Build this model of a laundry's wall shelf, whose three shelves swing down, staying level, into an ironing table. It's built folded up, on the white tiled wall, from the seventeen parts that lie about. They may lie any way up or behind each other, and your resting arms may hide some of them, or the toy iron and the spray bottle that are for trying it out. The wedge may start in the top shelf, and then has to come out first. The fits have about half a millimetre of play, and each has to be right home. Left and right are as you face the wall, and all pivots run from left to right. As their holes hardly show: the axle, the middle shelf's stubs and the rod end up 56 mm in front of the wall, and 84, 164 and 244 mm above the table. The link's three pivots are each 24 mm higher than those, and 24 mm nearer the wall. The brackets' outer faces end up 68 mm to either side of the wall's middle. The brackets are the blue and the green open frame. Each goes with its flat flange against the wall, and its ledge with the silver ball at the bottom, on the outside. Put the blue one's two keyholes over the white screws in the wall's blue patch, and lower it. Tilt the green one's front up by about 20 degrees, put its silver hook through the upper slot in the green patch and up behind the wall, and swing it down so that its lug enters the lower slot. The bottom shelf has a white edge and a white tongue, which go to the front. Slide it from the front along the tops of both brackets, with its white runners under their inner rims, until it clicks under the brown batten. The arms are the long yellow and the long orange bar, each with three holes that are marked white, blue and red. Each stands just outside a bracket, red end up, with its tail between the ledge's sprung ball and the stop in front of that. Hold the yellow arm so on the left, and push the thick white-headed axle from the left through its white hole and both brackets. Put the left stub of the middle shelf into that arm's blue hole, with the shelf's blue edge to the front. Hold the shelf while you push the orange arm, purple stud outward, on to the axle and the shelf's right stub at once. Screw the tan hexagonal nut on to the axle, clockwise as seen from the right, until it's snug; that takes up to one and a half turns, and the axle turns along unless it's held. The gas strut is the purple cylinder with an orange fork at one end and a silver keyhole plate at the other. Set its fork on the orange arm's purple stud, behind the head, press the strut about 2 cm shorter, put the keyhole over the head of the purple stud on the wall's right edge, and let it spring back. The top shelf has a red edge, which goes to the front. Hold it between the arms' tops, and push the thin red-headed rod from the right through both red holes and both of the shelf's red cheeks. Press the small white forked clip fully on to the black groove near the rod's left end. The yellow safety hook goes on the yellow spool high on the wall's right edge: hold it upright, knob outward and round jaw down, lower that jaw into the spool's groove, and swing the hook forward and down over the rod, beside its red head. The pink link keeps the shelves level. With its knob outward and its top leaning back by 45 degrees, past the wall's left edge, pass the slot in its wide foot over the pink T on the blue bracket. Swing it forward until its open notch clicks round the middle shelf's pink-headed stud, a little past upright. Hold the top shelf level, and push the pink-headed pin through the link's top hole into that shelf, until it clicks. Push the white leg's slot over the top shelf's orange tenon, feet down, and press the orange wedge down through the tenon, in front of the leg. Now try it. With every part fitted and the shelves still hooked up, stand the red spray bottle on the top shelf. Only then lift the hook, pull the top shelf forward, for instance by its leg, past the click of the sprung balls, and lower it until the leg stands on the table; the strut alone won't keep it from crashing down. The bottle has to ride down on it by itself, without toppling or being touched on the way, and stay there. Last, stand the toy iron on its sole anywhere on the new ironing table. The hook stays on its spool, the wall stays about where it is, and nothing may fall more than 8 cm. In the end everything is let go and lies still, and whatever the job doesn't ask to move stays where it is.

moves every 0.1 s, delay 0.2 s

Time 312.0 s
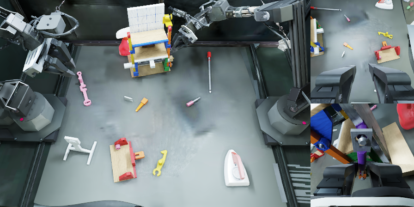C557 R514678430423547457515448416013 L444625359559581498502500600021

R500498503
R500497504
R501498504499501501490
R502497505
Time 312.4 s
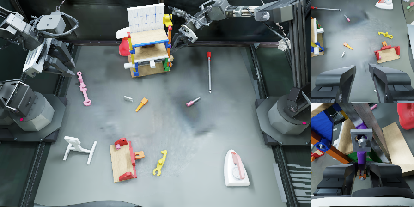C557 R514677430423547457515448416013 L444625359559581498502500600021

R501497506
R500500500500500500490
hold
hold
